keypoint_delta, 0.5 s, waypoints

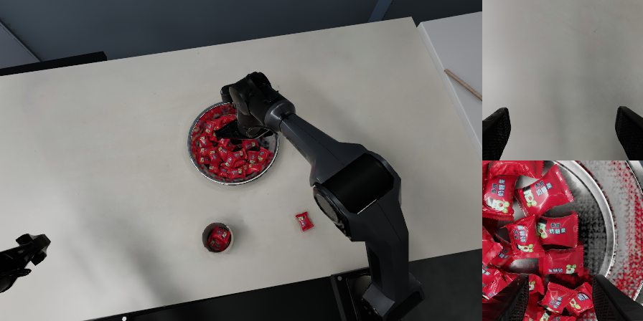R 16 708 292, 1 100 -2, 96 -1 27, 49. L -418 600 12, -12 91 40, 81 -14 56, 84. Camera 760, -1 95 31, 100 1 0

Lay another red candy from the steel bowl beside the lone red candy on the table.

R498536506500501494507500503 L500500500504500502496501497
